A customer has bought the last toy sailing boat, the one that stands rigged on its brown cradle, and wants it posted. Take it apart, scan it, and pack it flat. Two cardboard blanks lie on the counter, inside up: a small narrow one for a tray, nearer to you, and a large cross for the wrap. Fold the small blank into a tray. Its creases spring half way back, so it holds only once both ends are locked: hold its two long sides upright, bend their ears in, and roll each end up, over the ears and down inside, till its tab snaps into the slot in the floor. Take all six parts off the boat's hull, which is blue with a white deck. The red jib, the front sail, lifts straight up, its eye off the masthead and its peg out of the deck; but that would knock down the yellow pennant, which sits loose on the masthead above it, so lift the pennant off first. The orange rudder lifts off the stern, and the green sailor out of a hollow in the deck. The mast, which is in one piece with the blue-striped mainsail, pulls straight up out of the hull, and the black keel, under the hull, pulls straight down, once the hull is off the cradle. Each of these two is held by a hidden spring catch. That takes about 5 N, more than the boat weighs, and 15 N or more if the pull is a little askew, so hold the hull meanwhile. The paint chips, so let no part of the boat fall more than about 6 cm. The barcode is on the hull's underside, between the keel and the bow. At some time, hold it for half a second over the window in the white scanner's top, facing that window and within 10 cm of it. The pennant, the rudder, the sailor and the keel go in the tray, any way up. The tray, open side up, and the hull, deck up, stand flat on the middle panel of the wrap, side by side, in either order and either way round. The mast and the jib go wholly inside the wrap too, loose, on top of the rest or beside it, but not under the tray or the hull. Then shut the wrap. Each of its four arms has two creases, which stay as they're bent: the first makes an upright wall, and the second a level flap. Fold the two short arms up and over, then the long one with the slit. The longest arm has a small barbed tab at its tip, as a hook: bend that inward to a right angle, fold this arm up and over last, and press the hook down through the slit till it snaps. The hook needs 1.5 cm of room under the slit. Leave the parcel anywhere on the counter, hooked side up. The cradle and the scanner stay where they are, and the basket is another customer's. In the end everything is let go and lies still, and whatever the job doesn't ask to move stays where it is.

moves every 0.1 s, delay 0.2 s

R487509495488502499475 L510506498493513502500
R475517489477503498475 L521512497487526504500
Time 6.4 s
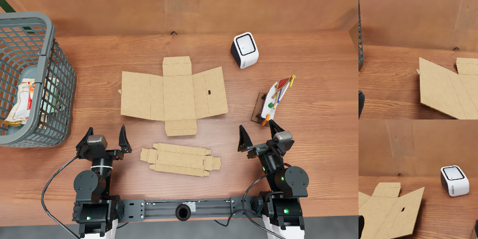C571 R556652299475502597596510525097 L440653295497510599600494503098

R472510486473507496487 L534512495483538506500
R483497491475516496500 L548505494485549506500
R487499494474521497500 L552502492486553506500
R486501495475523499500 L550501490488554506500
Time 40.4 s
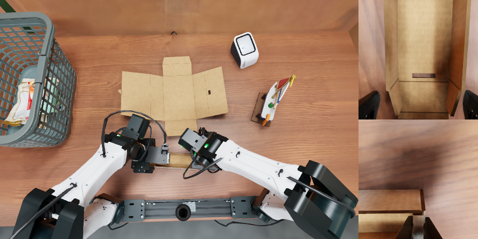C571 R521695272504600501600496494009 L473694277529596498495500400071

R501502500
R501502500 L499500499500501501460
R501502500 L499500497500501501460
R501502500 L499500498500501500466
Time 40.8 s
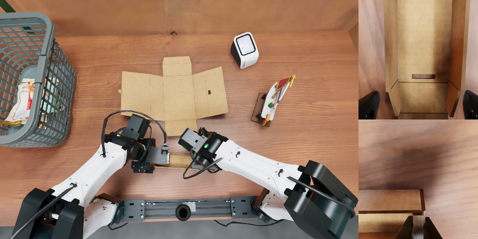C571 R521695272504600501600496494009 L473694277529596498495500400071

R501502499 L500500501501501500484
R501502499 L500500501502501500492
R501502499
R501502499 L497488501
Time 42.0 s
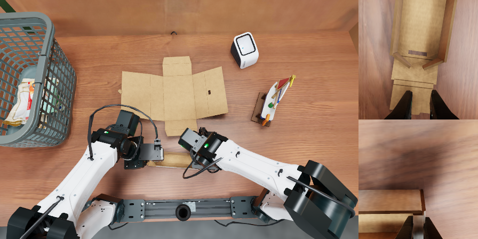C571 R521695272504600501600496493009 L467687276530595496509493401016

R501502499 L485501501479449497500
R501502499 L485502500477447497500
R501502499 L485503500476446497500
R501502499 L486503500477448497500
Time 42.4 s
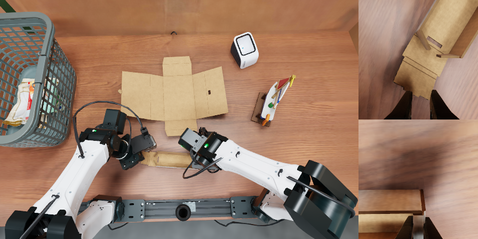C571 R521695272504600501600496493009 L462687277534594496551478417016

R501502499 L487503500478450497500
R501502499 L489504499481458497500
R501502499 L491506498483464497500
R501502499 L492512497486472497500
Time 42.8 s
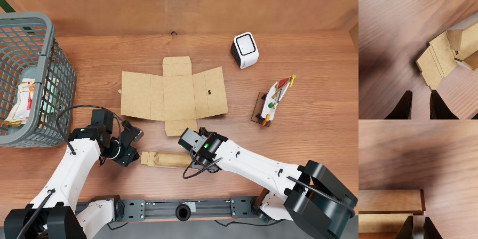C571 R521695272504600501600496493009 L458687277538592496580464452016

R501502499 L493518496487477498500
R501502499 L495517494490484498500
R501502499 L498513492492490499500
R501502499 L499509492494494499500
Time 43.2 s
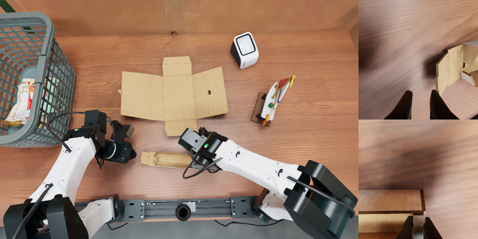C571 R521695272504600501600496493009 L455689278542591498590458485016

R501502499 L499508493495496499500
R501502499 L499508493496497499500
R501502499 L499508493496498499500
R501502499 L500506494496498500500
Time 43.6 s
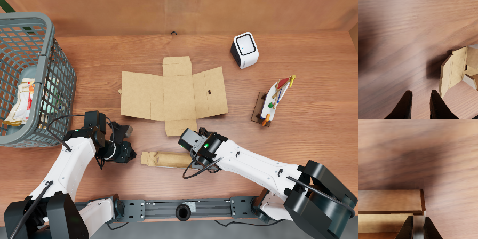C571 R521695272504600501600496493009 L454689277542591498590458490016

R501502499 L500503497
R501502499
R501502499
R501502499
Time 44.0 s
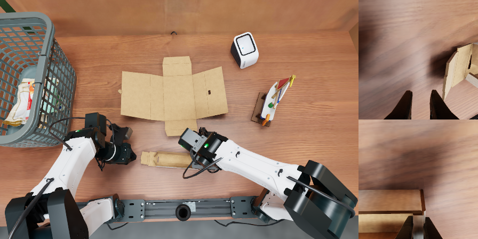C571 R521695272504600501600496493009 L454691276543590495590457494016

R501502499
R501502499
R501502499 L502506501500501500506
R501502499 L504511502500501500506
R501502499 L512511500499501497500
R501502499 L519507498499500495500
